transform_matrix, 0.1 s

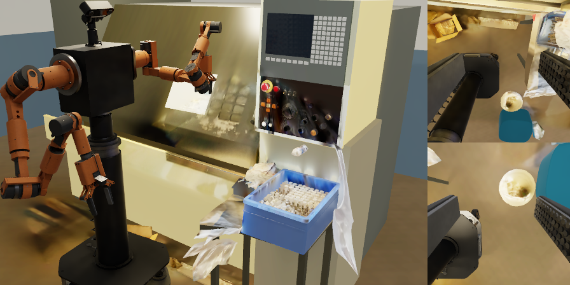R 365 -393 280, 24 3 -97, -1 -100 -4, 72. L 255 470 503, 0 -1 -100, 100 3 0, 72. Base. Camera 1325 -1314 992, -46 82 -34, 87 49 0
right matrix: 0.971 -0.007 0.241 0.365 -0.015 -0.999 0.034 -0.393 0.241 -0.036 -0.970 0.280; gripper: 0.072
left matrix: -0.027 1.000 -0.003 0.255 1.000 0.027 -0.008 0.470 -0.008 -0.003 -1.000 0.503; gripper: 0.072
base: 0.000 0.000 0.000

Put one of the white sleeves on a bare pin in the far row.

right matrix: 0.971 -0.005 0.241 0.364 -0.014 -0.999 0.034 -0.393 0.240 -0.036 -0.970 0.280
left matrix: -0.026 1.000 -0.002 0.256 1.000 0.026 -0.008 0.470 -0.008 -0.002 -1.000 0.504
base: 0.007 -0.007 -0.018
